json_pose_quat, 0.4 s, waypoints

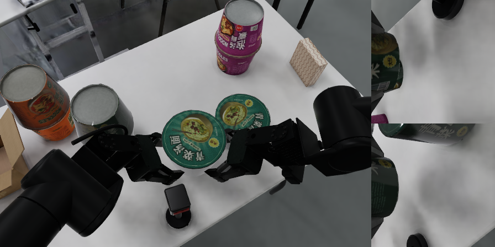R 435 -90 114, 46 46 -76, -71 70 -1, 78. L 474 -3 117, -5 -69 -72, 100 -7 0, 76. Camera 234 87 781, 41 -21 -89, -46 -89 0
{"right": {"position": [0.435, -0.090, 0.114], "rotation": [0.323, -0.365, 0.863, 0.131], "gripper": 0.078}, "left": {"position": [0.474, -0.003, 0.117], "rotation": [0.255, 0.680, 0.632, -0.271], "gripper": 0.076}}

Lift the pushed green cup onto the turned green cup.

{"right": {"position": [0.448, -0.103, 0.152], "rotation": [0.319, -0.400, 0.846, 0.149], "gripper": 0.074}, "left": {"position": [0.473, -0.033, 0.150], "rotation": [0.294, 0.646, 0.637, -0.301], "gripper": 0.074}}
